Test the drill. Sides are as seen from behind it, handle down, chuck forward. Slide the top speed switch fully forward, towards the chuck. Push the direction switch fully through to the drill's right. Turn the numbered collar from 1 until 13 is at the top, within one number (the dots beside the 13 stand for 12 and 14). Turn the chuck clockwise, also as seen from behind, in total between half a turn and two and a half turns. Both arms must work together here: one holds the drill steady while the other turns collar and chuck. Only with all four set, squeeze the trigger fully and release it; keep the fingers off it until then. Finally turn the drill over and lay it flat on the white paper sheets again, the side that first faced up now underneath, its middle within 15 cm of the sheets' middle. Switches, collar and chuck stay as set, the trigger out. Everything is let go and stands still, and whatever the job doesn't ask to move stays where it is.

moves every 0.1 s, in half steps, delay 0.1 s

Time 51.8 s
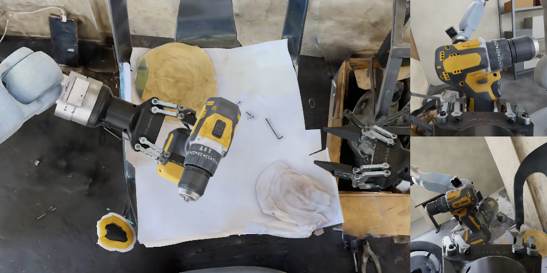C576 R544748310405515526530544585072e648672233 L502753310591528469463516408054e389682273

R504510496 L501526508522518518490
R504508498 L501530508524518518490e515498515
R504506498 L501534506525518516490e511504513
R502504498 L504532504523518516490
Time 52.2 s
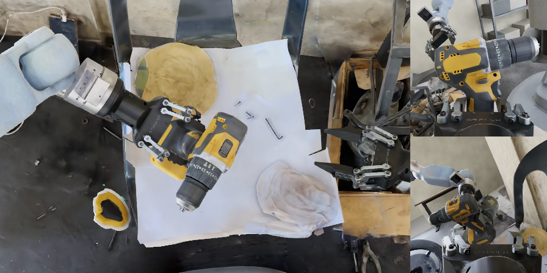C576 R545749310405516526530544584072e648672233 L501761310580547462447525419054e393680277

R502504498 L506532503523518516490
R502504498 L506534505525518516490
R502504498 L504538502522520518490e517502516
R502504498 L504540500522520518490e517506516
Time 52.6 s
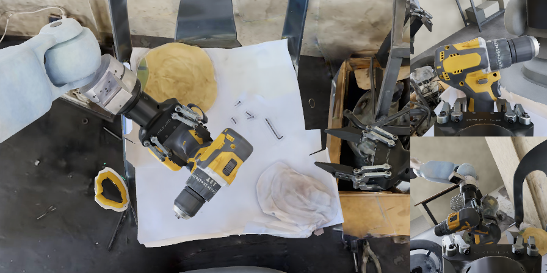C576 R545749310405516526531544584072e648672233 L501769310567563461432530433054e396679281

R502504498 L508538501523518516490
L508540499523518516490
L506542499523520516490
L506544501522520518490
